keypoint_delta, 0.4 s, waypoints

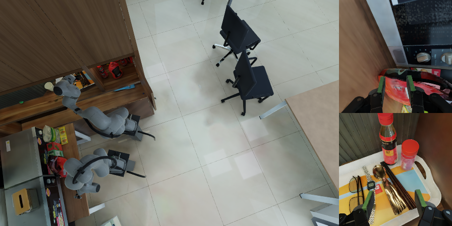R -837 1519 821, -5 67 74, 100 0 8, 74. L -964 2005 -115, -92 40 7, -38 -91 13, 41. Camera 2121, 0 95 30, 100 0 0

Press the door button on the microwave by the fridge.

R500500500495500500504500500 L438528514518544498487468508
